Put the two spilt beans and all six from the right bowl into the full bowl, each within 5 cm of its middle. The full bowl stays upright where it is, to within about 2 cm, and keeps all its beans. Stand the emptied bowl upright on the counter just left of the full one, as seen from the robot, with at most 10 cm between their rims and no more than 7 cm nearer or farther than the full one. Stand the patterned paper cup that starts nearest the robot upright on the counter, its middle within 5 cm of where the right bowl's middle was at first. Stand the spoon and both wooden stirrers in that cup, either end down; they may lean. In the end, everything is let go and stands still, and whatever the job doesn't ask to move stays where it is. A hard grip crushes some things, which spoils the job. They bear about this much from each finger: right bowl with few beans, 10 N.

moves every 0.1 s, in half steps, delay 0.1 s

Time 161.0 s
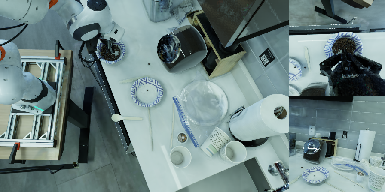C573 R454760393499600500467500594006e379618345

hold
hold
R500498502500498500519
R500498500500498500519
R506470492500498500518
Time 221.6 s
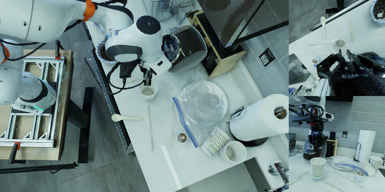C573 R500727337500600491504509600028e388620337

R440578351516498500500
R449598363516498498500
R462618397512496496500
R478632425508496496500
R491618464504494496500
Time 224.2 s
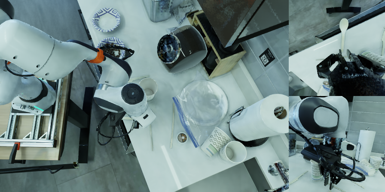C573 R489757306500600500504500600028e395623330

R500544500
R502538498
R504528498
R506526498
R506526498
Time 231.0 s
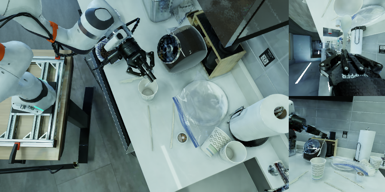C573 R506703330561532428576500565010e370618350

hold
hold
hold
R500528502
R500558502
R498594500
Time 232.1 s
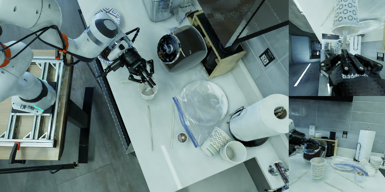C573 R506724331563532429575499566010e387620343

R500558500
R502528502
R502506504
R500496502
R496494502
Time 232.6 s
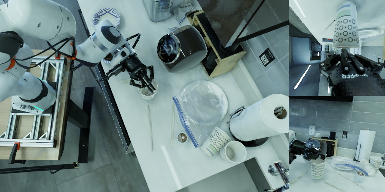C573 R506734330562534429576499565010e397623338

R494496502
R494498502
R494500500
R494502496
R494504494
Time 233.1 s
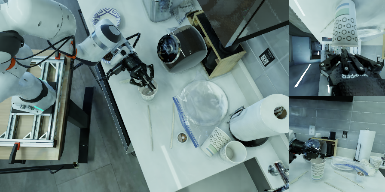C573 R506733331562532428576499565010e398623338

R494504494
R496502496
R496502498
R496500498
hold
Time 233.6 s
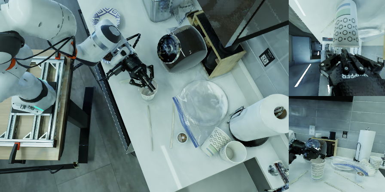C573 R506734331562532428576500565010e398623338

hold
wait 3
R500498500500500500514
R500498500500500500508
R500498500500500500508
hold
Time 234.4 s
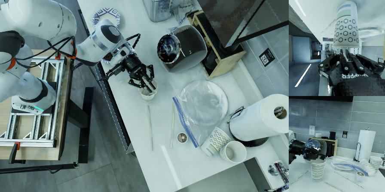C573 R506734331561532428576500565018e397623338

R481482522
R463468541
R462456519516506506500
R464448487532512515500
R486450428551520523500
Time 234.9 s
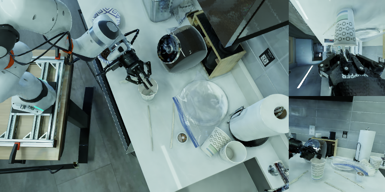C573 R502733334558538428579498561017e393622340

R503454378565526528500
R515476354575528530500
R523500353579528530500
R529538367581528532500
R533570381583528532500
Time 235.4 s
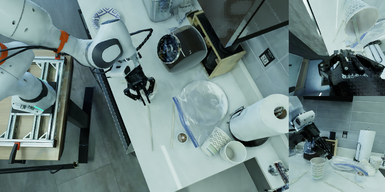C573 R499727312532576444592490539017e379618341

R537600391585528534500
R543618393585528534500
R544624405575524532500
R542624419565520530500
R537612449544510521500
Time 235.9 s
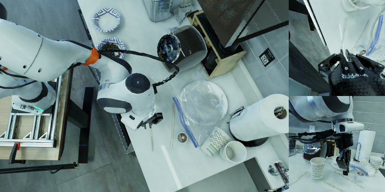C573 R501741291507599486599495513017e393622326

R531598473526502513500
R522564491512498508500
R514534500506498504500
R512512498
R510504496
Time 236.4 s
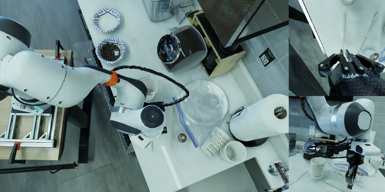C573 R504755286501600500600499509017e404630315

R508504496
R506506496
R504508496
R504508496
R502508498
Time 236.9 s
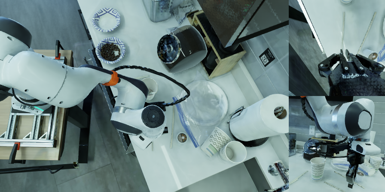C573 R505755286501600500600499509017e405630314

R500504498
hold
R498498496
R496498496
R496498498
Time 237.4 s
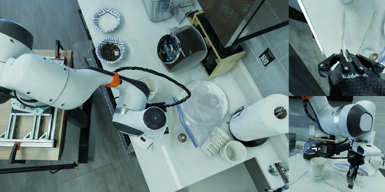C573 R506756286500600501600500510017e406631313

hold
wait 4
R498518500
R496532500
R496542500
R498546500
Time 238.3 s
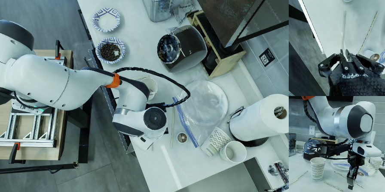C573 R505757286499600501599501511017e406631313

R502542498
R504536496
R506526496
R506522496498504496500
R506522496498504496500
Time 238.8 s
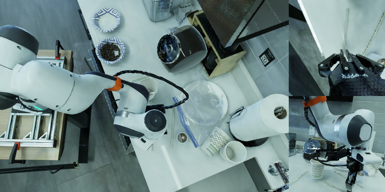C573 R504763286498600502599502512017e409633311

R506522496498504496500
R508522494498504494500
R508520494496504494500
R508516494496504494500
R506512496496504496500
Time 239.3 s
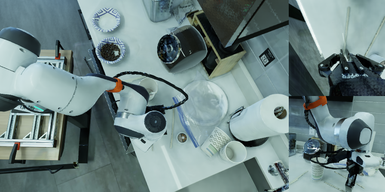C573 R504765286498600502599502512017e409634310

R506510498498504496500
R506508498498504496500
R506508498498504496500
R504508498498504496500
R502506502
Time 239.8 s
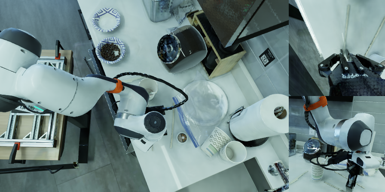C573 R505766285499600502599501512017e410635310

R500504504
hold
hold
hold
hold
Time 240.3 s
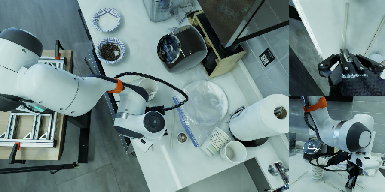C573 R505767285500600501599500510018e410635310

hold
hold
hold
hold
hold
hold
R498502502
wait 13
R498502502500500502482
R498502502500500502482
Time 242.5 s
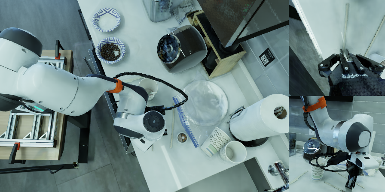C573 R505767286500600501599500511016e410635310

R500502502500500500485
R506502500500500498495
R506502500500500498495
R506502500500500498495
R492484500
R478466497
R474424497486494494495
R474382495472488487495
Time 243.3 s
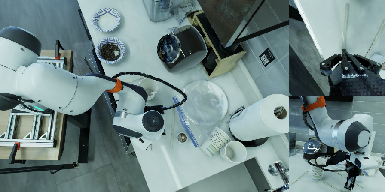C573 R503766286499600501599501510005e408633312

R492334498454480479495
R504302504443476473495
R508286516435474470495
R505284524433472468495
R501290532431472466495
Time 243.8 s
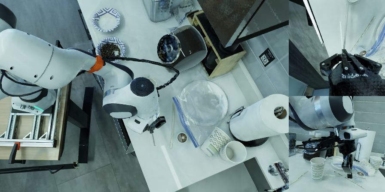C573 R505741289512596475597494525005e395623325

R497296536431472466495
R497314562429470466495
R496326584427468466495
R495360616427470466495
R493386634427472466495
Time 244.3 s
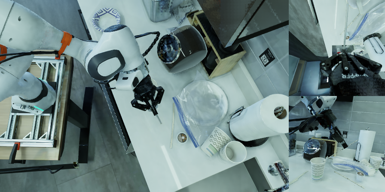C573 R507709303539572443587491548005e375618341

R493412640431476468495
R495428640435476470495
R500450600449482475495
R504466564462488481495
R507472524476494487495
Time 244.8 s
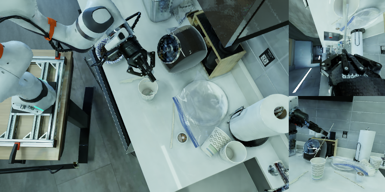C573 R505700330559540430577498564005e366618351

R512474502486498492495
R516472496490500494495
R516472494492500494495
R516474496492500494495
R516474498494500494495
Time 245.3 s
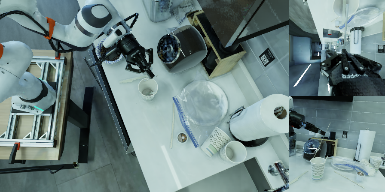C573 R505700332561535429576500565005e366618352

R516478500494500496495
R514482500
R512490498
R508496498
R504500498
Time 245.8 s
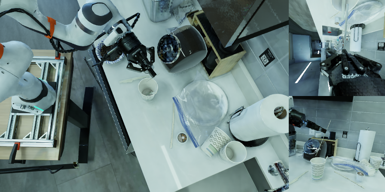C573 R506697332562531428576500565005e366618352

hold
hold
hold
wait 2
R498528500
R498556500
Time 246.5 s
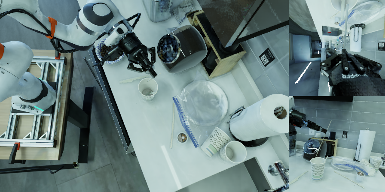C573 R507697332562531428576500565005e368618351

R498592500
R496620498
R496634498
R498638498
R498618500
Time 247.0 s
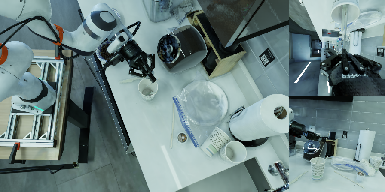C573 R507712332562530427576501565005e379619347

R498598500
R498562502
R500532504
R500512504
R500502504
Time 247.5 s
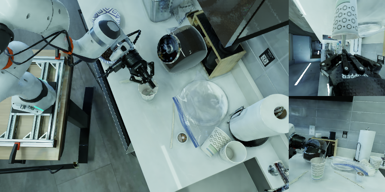C573 R507726331561531427576501565005e392621340

R498502504
R496502504
R496504502
R496504502
R496504502
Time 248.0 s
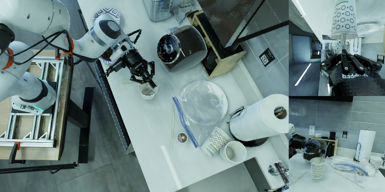C573 R507726332561531428576500565005e392621340

R496502500
R496502498
R496502498
R496502496
R496500496
hold
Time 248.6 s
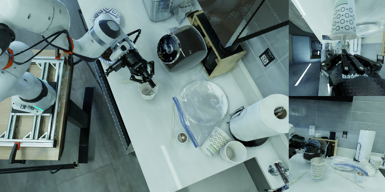C573 R507727332562531428576500565005e392621340

hold
hold
hold
hold
R500498502500500500514
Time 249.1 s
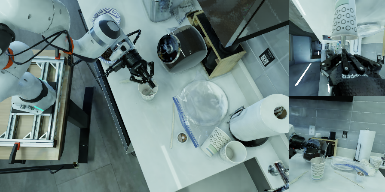C573 R507727332561531428576500565005e392621340

R500498500500500500513
R500498500500500500512
hold
R482484520
R465470541
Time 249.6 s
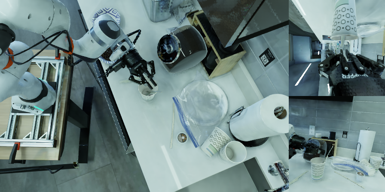C573 R507727332561531428576500565018e391621341

R450452515514508504500
R440440483526514509500
R450430419542522515500
R459424369552526519500
R474432337560530521500
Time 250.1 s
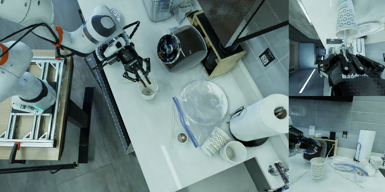C573 R499721330553545428582494557018e378618346

R486446328566532522500
R514484338572534522500
R546516351575534524500
R587558372577534524500
R621592389577532526500
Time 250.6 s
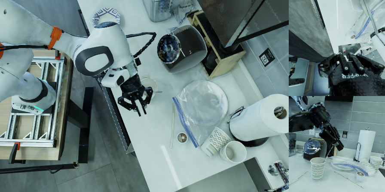C573 R496712297528579445595485528018e370618342

R640622401575532528500
R652636410573530528500
R648642421573530528500
R640640429575530526500
R615646445556520519500
